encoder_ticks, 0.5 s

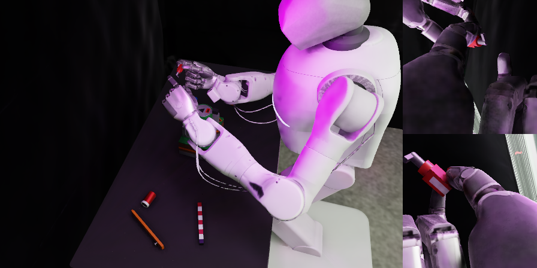R joints 23 -10 54 96 -55 -36 21, 510 -21 345, 51 65 57, -86 42 30, 12, tips -45 -84 197, -43 -102 196, -28 -77 98, -6 -78 91, 12 -85 82. L joints 34 -40 52 99 -104 -21 11, 507 48 311, 40 -88 -26, 79 18 58, 37, tips -50 73 197, -48 120 197, -26 79 99, -6 81 93, 13 87 83. Camera 227 890 994, 16 -67 -72, -97 -22 0
2308,1936,2659,3140,1425,1638,2290,12,-45,-84,197,-43,-102,196,-28,-77,98,-6,-78,91,12,-85,82,2434,1593,2640,3173,862,1813,2172,37,-50,73,197,-48,120,197,-26,79,99,-6,81,93,13,87,83

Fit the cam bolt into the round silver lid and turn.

2308,1936,2659,3140,1425,1638,2290,0,-45,-83,197,-43,-102,196,-28,-77,98,-6,-78,91,12,-85,82,2602,1459,2492,3219,1171,2144,2010,40,-50,74,197,-48,119,197,-26,79,99,-6,81,93,13,87,83
